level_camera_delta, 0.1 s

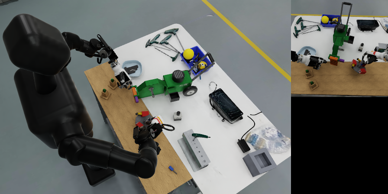R 18 1160 524, -55 59 58, 83 29 48, 23, tips -40 128 184, -44 174 203, -47 126 145, -65 132 133, -87 137 128. L -106 1168 739, 40 -10 -91, 56 82 15, 18, tips 36 111 196, 39 165 208, 41 119 149, 61 124 139, 84 127 136. Camera 1270, 0 86 50, 100 0 0

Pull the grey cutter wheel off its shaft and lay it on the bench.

R491503502498487486477i500500500 L500500500500500500504t500501500i500500500
